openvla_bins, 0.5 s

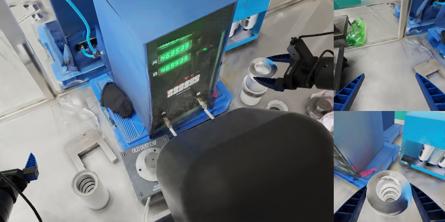R 297 -126 962, -72 -17 67, 55 -73 41, 81. L -407 134 820, -18 -44 88, 98 -19 10, 102. Camera 955, 0 -48 -88

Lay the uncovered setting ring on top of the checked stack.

129 126 122 129 128 128 101 128 128 128 128 128 128 255
